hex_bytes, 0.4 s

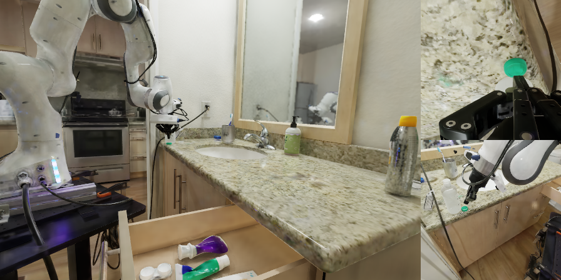R -230 145 1162, 0 88 48, -100 -2 4, 0. Camera 192, 0 14 99, 100 -3 0

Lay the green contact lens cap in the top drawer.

7F37F980E7FB7F0812FFE
